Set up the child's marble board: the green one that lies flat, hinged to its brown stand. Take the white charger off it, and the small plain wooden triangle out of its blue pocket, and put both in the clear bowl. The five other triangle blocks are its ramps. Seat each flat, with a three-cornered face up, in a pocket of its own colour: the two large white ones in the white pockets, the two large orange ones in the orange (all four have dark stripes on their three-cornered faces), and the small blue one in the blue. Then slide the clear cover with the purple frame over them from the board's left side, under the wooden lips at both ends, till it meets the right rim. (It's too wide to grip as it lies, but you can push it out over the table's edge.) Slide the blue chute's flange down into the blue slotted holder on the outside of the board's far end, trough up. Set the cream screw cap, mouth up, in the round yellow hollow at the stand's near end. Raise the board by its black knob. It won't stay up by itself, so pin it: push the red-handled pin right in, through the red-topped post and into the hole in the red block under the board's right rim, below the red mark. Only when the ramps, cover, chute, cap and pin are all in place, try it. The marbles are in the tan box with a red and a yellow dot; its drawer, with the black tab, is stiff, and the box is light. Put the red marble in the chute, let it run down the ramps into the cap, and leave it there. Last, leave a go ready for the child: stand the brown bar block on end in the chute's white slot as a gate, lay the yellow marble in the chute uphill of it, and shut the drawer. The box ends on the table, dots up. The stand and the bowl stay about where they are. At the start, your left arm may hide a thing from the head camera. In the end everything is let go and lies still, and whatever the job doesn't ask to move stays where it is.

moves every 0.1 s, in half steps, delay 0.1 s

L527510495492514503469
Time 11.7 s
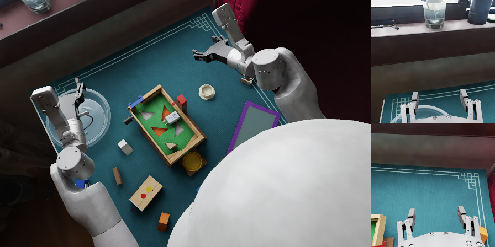C574 R513680364449558563579502561071e597671268 L409679332466527590593496536071e466674202

L554522489484528506469
L563526484480532508480
L563526484480530508500
L563526484480530508500
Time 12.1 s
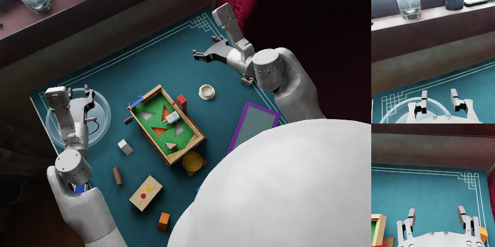C574 R513680364449558563579502561071e597671268 L419683330482536592598503518040e460673197

L565526485480532508500
L565526485480532508500
L562522486482532509500
L562522486482532509500
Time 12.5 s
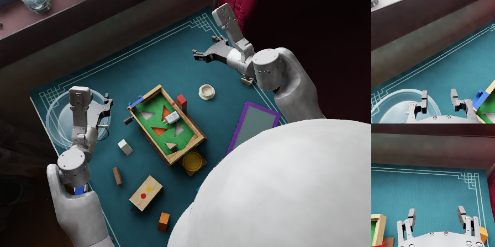C574 R513680364449558563579502561071e597671268 L433689327501549587599509494040e451669193

L562520488480532508500
L563520489480532508500
L562520488482532509500
L562522486483532507500
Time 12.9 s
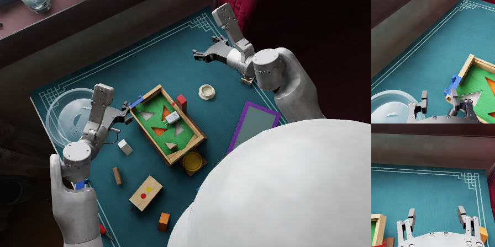C574 R513680364449558563579502561071e597671268 L447694324518561577594511469040e442665195

L560522487482532509500
L560524487480532508500
L560522487480532508500
L557522488482532509500
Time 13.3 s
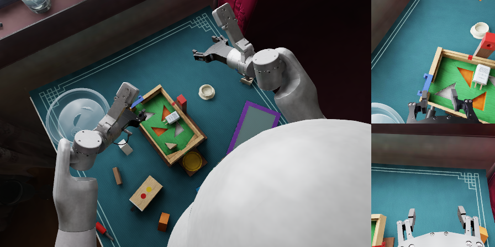C574 R513680364449558563579502561071e597671268 L461700320532572561584509446040e435661201

L559522489482532509500
L532514493491518505500
L529510496492516503500
L536516491487520505500
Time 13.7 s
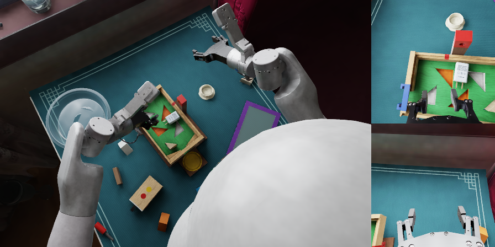C574 R513680364449558563579502561071e597671268 L471704318538579547572506431040e430658210

L538512494490520506500
L521506499496510505500
L517506497495508502500
L518508495494510504500
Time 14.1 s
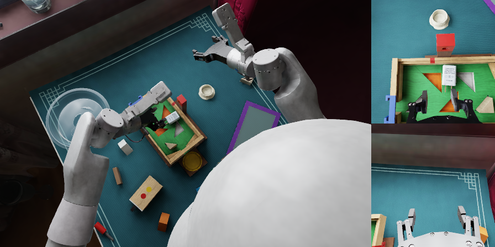C574 R513680364449558563579502561071e597671268 L477706316541583537564503423040e429657216

L517508497494510504500
L514506498495508502500
L512506499496506503500
L514506498496506503500
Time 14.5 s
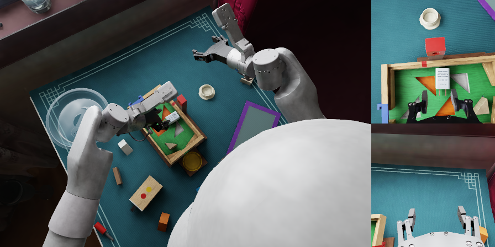C574 R513680364449558563579502561071e597671268 L480708315541586531558501419040e429655220

L514506498496508500500
L512504497497508501500
L504502500
Le493492505
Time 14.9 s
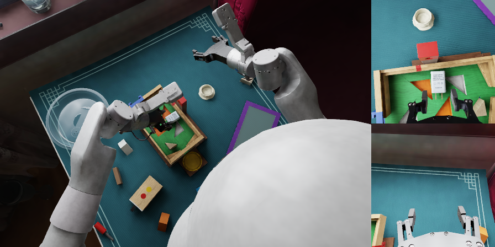C574 R513680364449558563579502561071e597671268 L483708314542586527555499416040e429655222

Le493492505
hold
hold
hold
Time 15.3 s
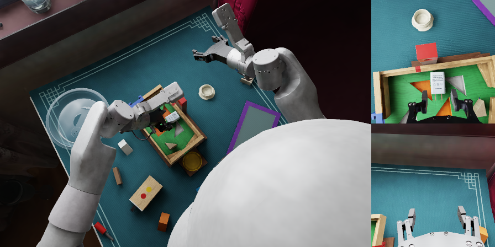C574 R513680364449558563579502561071e597671268 L483708315542586527555500416040e429654223

L506514505
L515528510
L523538511
L524544510
L518532504
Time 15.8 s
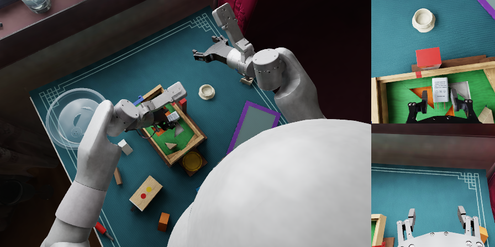C574 R513680364449558563579502561071e597671268 L485714317542586528555500416040e431656225

L513520502
L506510501
L504506497
L501502498500502500479
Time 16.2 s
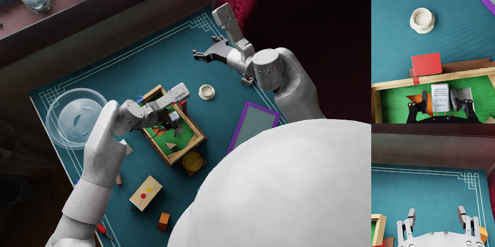C574 R513680364449558563579502561071e597671268 L487717318542586527555500416040e433657226

L501502498500502500479
L501502498499500502487
L500502500499500502492
L500502500500500500492
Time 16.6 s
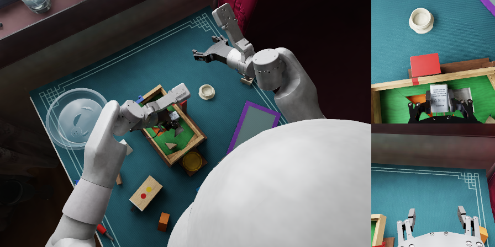C574 R513680364449558563579502561071e597671268 L488717318542587527554500416028e433657226

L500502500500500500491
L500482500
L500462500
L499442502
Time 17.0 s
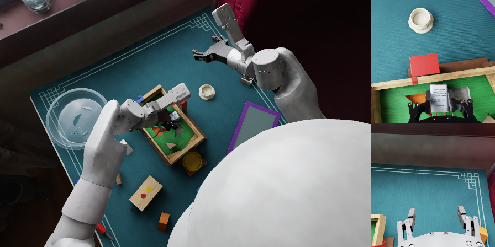C574 R513680364449558563579502561071e597671268 L488715317542587526554499416028e433657226

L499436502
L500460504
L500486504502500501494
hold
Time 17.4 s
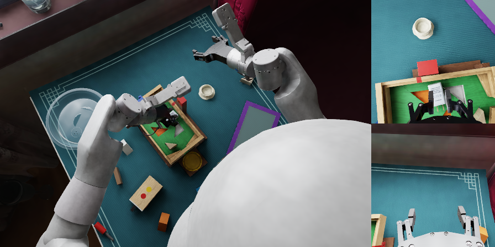C574 R513680364449558563579502561071e597671268 L487707318542587527555500416019e430654227

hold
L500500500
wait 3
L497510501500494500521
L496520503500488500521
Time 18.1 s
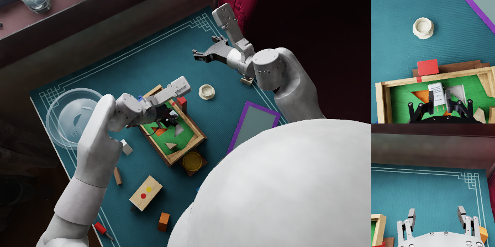C574 R513680364449558563579502561071e597671268 L487707318541587528555500417023e431655227

L497524501499484497513
L499524502499484497500
L501536498498492499500
L504546497
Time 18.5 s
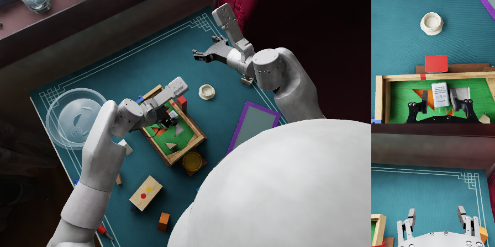C574 R513680364449558563579502561071e597671268 L486711319539587532563500422039e433658224

L502538496
L504524497
L501512498
L502506496
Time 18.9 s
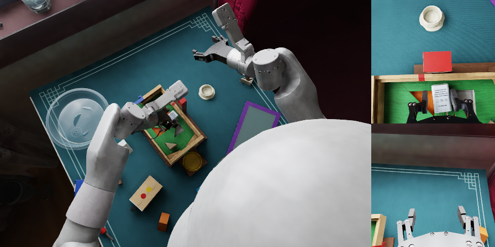C574 R513680364449558563579502561071e597671268 L486717319539587532563500423039e435659224

L502504496500500500479
L501502498500500500479
L501502498500500500487
L501502498500500500491
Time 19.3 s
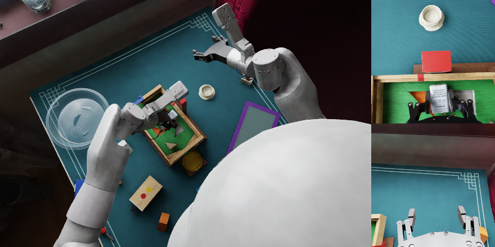C574 R513680364449558563579502561071e597671268 L486718319538587532563500423029e435659223

L501502498500500500491
L501502498500500500491
L501482498
L501462498
L500442504
L499436506
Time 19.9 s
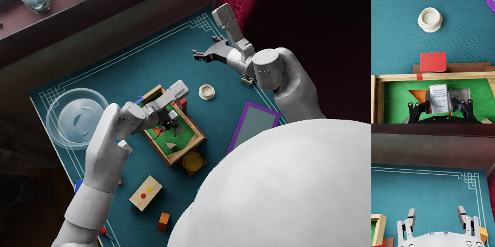C574 R513680364449558563579502561071e597671268 L487713318538587531563500423029e434659223

L497460505
L498484504
hold
hold
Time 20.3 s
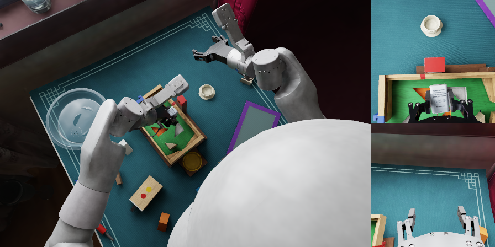C574 R513680364449558563579502561071e597671268 L486707318538587532563500423029e432657225

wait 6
L472488502498496499490
L445476502498492499490
L430472506502490501490
L431484504502490501490
